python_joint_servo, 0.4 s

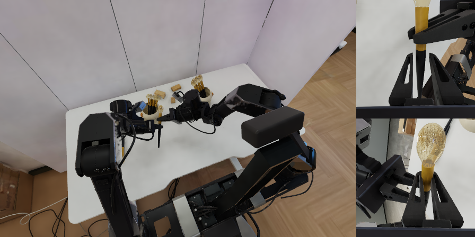R joints 44 137 -70 -45 23 62, 371 110 167, 36 87 -34, 20 -43 -88, 13. L joints -12 119 -62 9 -48 6, 342 128 158, 10 -78 -62, -53 -56 63, 25. Camera -44 193 802, 51 -21 -83, -37 -93 0
right.servo_j([0.764, 2.386, -1.214, -0.788, 0.403, 1.074])
right.gripper.move(0.013)
left.servo_j([-0.217, 2.071, -1.074, 0.155, -0.845, 0.098])
left.gripper.move(0.025)

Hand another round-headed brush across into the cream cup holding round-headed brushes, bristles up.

right.servo_j([0.757, 2.373, -1.194, -0.794, 0.410, 1.068])
right.gripper.move(0.000)
left.servo_j([-0.173, 2.043, -1.103, 0.262, -0.862, 0.162])
left.gripper.move(0.026)
